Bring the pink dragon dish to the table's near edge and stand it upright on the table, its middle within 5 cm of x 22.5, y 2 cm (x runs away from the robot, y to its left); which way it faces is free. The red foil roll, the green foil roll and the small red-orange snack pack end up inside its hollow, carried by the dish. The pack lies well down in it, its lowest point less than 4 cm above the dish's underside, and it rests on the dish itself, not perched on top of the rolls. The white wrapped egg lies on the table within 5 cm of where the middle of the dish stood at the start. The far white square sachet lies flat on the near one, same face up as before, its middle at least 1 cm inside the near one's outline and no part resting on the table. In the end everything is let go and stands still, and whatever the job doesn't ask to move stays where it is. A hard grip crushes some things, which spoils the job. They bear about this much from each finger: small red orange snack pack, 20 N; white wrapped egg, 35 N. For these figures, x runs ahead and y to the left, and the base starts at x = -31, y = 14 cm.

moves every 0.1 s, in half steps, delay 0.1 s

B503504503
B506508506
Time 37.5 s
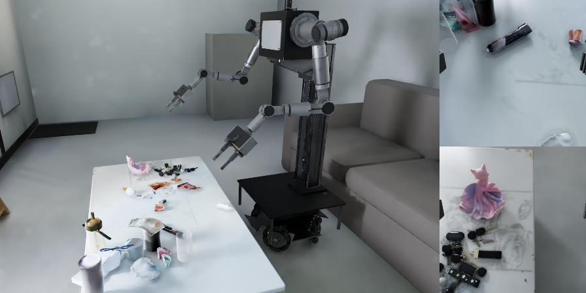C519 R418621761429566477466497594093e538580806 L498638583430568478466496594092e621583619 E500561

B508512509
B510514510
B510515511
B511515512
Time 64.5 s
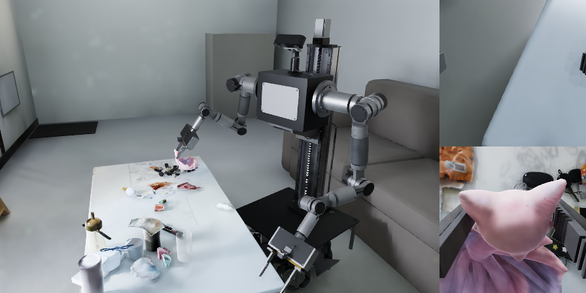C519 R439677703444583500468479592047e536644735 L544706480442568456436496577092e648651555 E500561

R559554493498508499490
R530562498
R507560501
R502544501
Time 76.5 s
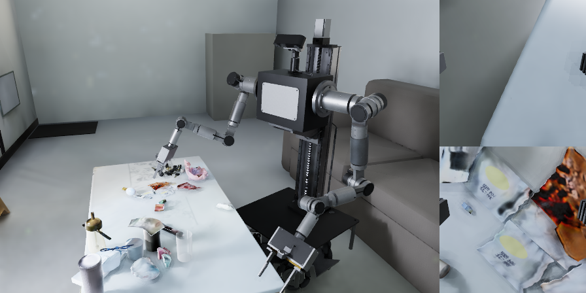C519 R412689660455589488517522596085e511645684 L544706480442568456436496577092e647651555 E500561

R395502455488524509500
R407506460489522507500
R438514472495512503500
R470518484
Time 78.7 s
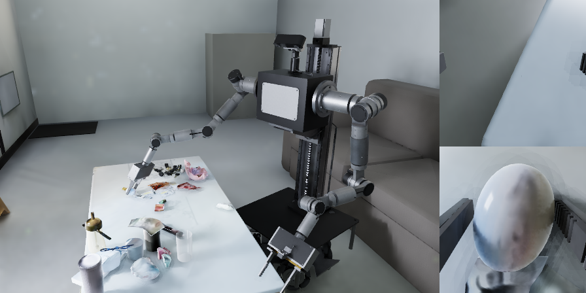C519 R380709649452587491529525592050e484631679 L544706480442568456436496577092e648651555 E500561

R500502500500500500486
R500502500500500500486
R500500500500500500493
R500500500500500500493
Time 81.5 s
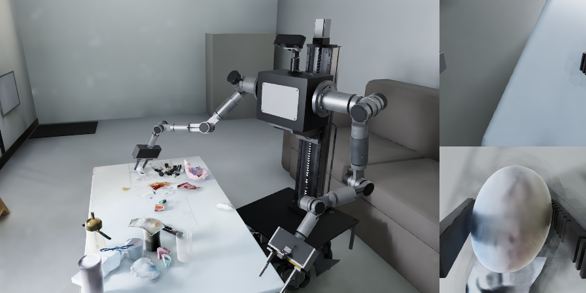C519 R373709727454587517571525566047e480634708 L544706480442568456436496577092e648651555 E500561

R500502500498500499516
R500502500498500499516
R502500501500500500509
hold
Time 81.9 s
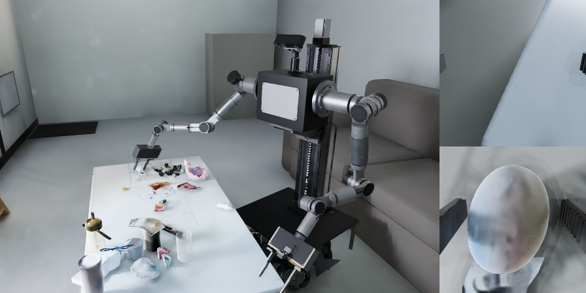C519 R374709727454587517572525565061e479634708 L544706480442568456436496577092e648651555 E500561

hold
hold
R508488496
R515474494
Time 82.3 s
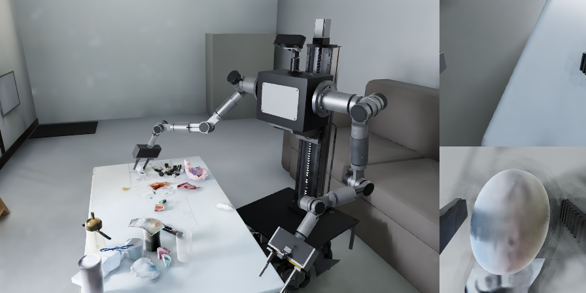C519 R374708728454587517572525565061e480634707 L544706480442568456436496577092e648651555 E500561

R531446484
R545422475
R547444438504474495530
R544472405509448492530
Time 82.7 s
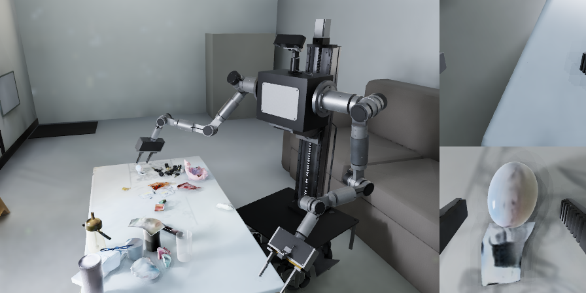C519 R379697725454587517572525565061e485637705 L544706480442568456436496577092e648651555 E500561

R544486389510440490520
R542492383511436489507
R541496380511434489500
R541496380510434490500
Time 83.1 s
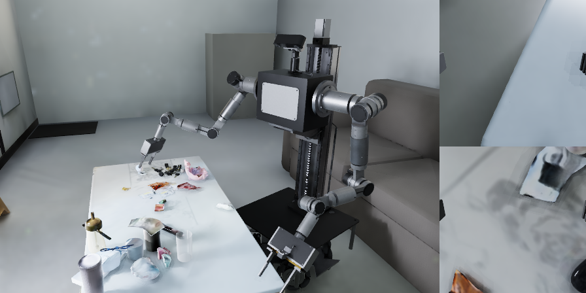C519 R389692702456590504537515592091e491641703 L544706480442568456436496577092e648651555 E500561

R541496380510436490500
R540494379511436489500
R540492379511436489500
R539492380510436490500
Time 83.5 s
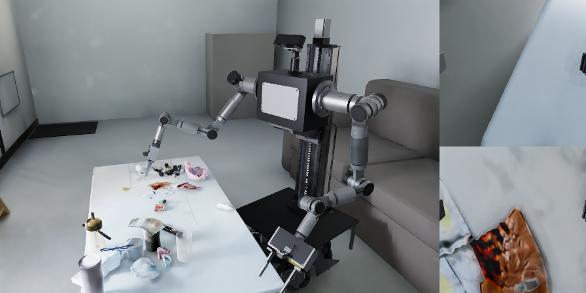C519 R398691676465593491489505599091e490640699 L544706480442568456436496577092e647651555 E500561

R537498392509440489500
R532504401507446491500
R521512435505472497500
R511520463
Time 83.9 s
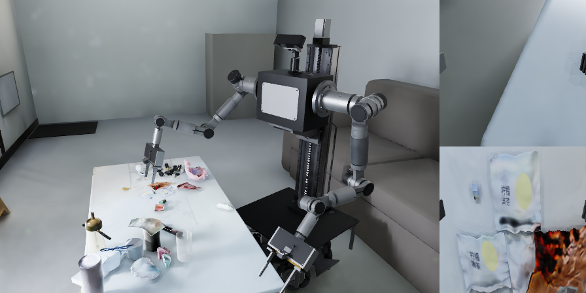C519 R407691650478596485444501583091e484636690 L544706480442568456436496577092e648651555 E500561

R505514484
R502504497
hold
hold
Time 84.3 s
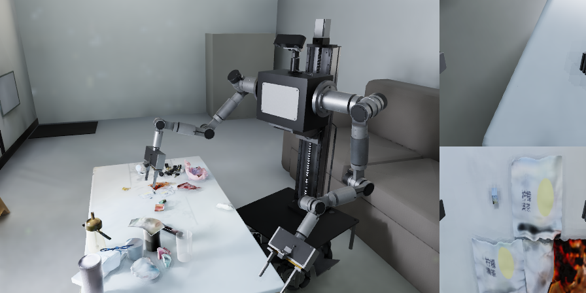C519 R408693646479597485443501582091e485636688 L544706480442568456436496577092e648651555 E500561

hold
R498500512498498499493
R496500525500496500493
R494516536500494500486
R495532542500494500486
R499550527500498500492
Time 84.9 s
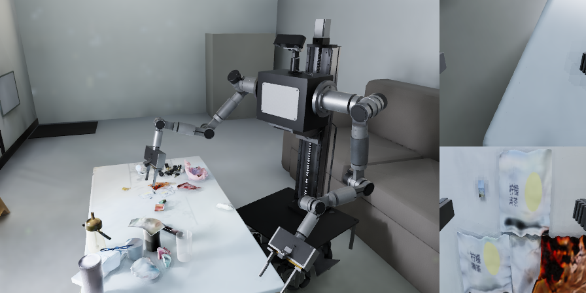C519 R407695652480597484440501580077e485636692 L545706480442568456436496577092e648651555 E500561

R501560506
R502558501
R502552501
R500538500
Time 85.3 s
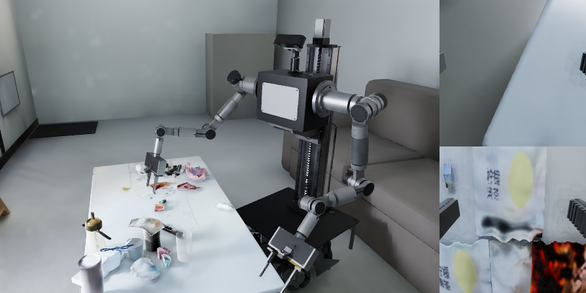C519 R407707655479597484440500580072e487638695 L544706480442568456436496577092e648651555 E500561

R501524498
R501512498
R500504500
hold
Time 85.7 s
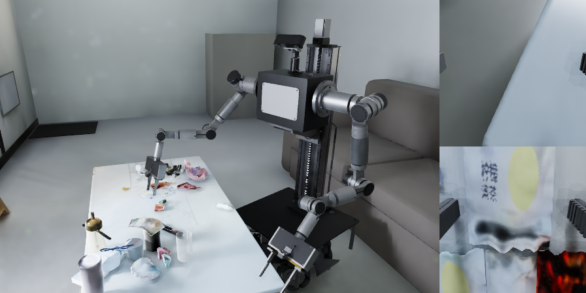C519 R407711655479597484440500580072e487638695 L544706480442568456436496577092e648651555 E500561

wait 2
R501504498
R502508497
R504506498500500500460
R503502500500500500460
R500502500500500500460
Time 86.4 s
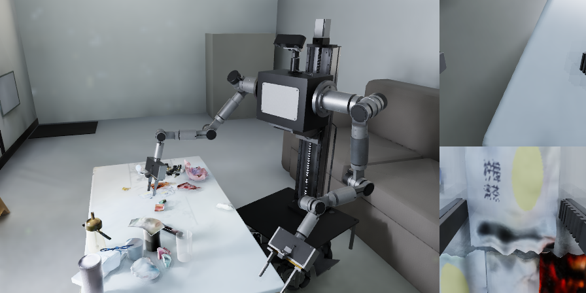C519 R407712654479597484440500580058e487639695 L544706480442568456436496577092e648651555 E500561

R498502499500500500460
R500500500500500500460
R502500501500500500460
R500484500
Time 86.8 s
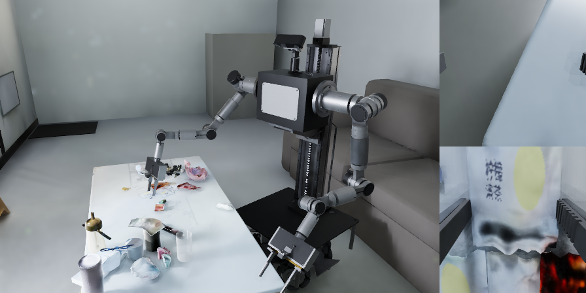C519 R407712654479597484440500580056e488639695 L544706480442568456436496577092e648651555 E500561

R501468498
R535458505500498500490
R568454508500496500490
R594478511500494500490
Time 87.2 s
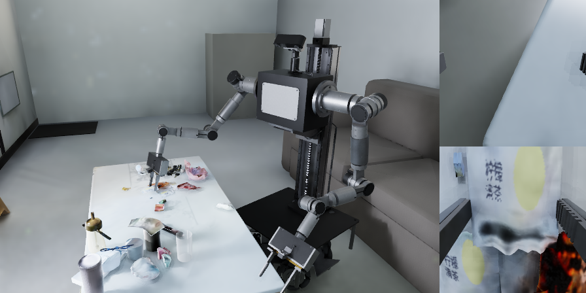C519 R410705655479596484439500580056e489640695 L545706480442568456436496577092e648651555 E500561

R608504515500492500490
R571524510
R529534505
R509520502
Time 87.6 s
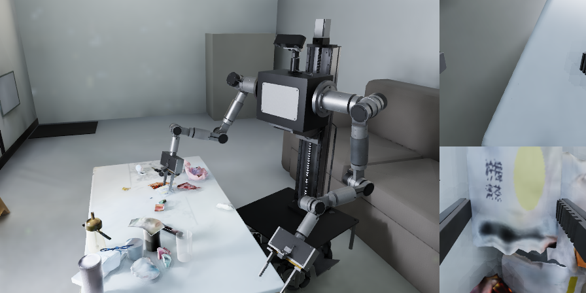C519 R429705657480596483436500577056e504647702 L544706480442568456436496577092e648651555 E500561

R503506500
hold
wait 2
R500512500
R500524500
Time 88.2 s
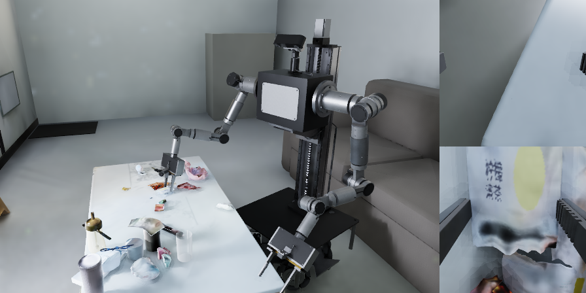C519 R430707657480597483436500577056e505647702 L544706480442568456436496577092e648651555 E500561

R500516500500500500514
R500504500500500500512
R500502500500500500508
hold
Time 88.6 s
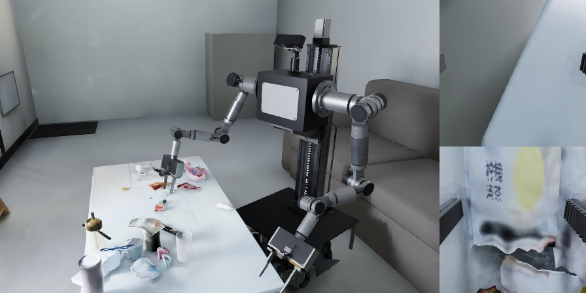C519 R429710657480596483436501577067e506647703 L544706480442568456436496577092e648651555 E500561

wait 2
R500484500
R500466500
R495440478500494500493
R490420454499490502493
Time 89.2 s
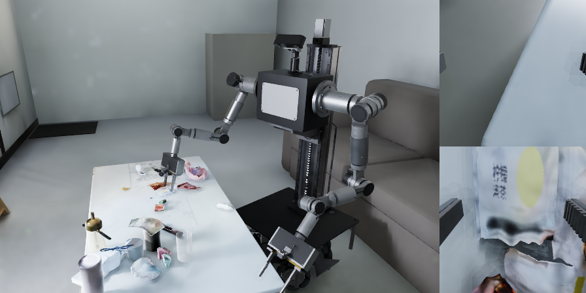C519 R430707657480597483436501577067e505647702 L544706480442568456436496577092e648651555 E500561

R484448411496482505500
R480482377493472505500
R479492374493472505500
R480498383493474505500
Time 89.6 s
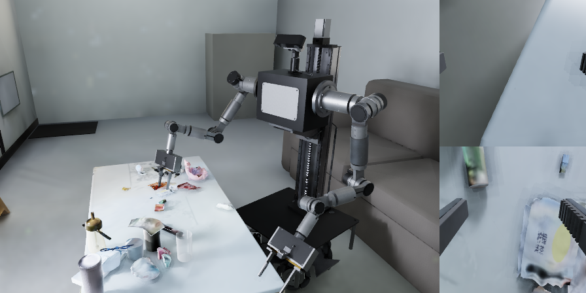C519 R426695637481595477424501565061e496642692 L544706480442568456436496577092e647651555 E500561

R488510422498484503500
R492520458
R496514482
R500504497
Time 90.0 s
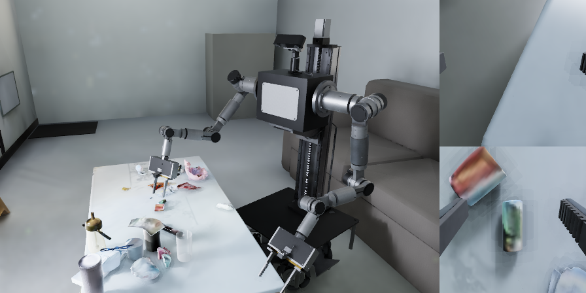C519 R424698621482595473418500557060e492639683 L544706480442568456436496577092e648651555 E500561

hold
hold
R505516507500500500477
R509532515500498500477
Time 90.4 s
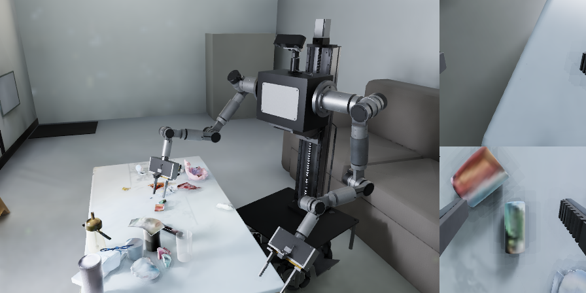C519 R424698621482595473418500557060e493639683 L544706480442568456436496577092e648651555 E500561

R511550519500498500487
R509560517
R507550511
R502536504
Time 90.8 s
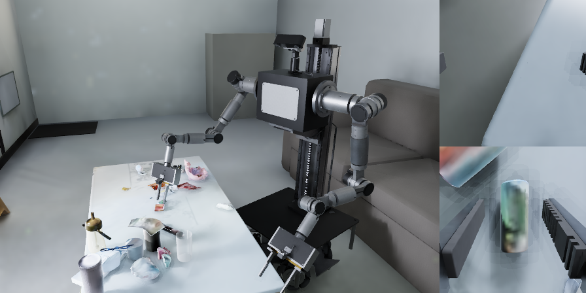C519 R426708624482595473418500557038e496641687 L544706480442568456436496577092e648651555 E500561

R500520500500498500462
R500506500500500500462
R500500500500500500473
R500502500500500500481
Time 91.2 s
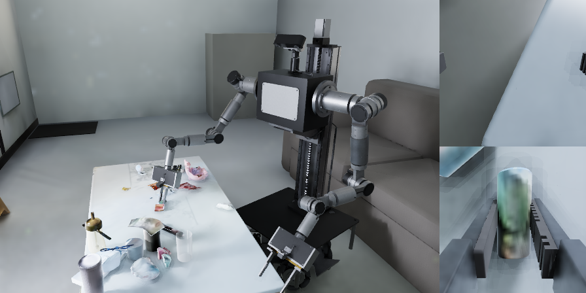C519 R426712624482595473417500556020e497642687 L544706480442568456436496577092e648651555 E500561

R500502500500500500481
R500502500500500500481
R502486501
R502470504
R510442516
R518416529
